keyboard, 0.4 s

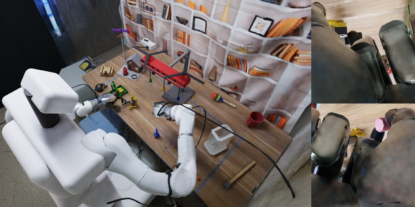R 40 995 690, 24 68 69, 95 -1 -32, 10, tips -38 -152 238, -39 -171 239, -18 -139 143, 9 -133 147, 29 -139 138. L -259 1154 855, 56 83 2, 39 -28 87, 41, tips -15 149 233, -16 199 233, 1 151 133, 23 148 131, 42 154 122. Camera 1185, 0 80 60, 100 0 0

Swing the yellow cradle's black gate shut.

R> x10 L> d33 f1 s30 x2
